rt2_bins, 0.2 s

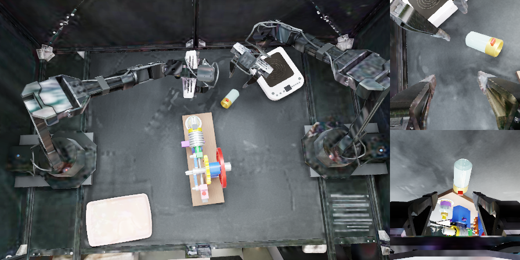R 248 -143 95, -43 43 -79, -64 -76 -7, 51. L 251 -39 118, 15 -73 -67, -95 9 -31, 53. Camera -158 24 1053, 23 -1 -97, -4 -100 0

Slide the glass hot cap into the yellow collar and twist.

0 125 127 120 126 132 129 14 128 128 128 128 128 128 0
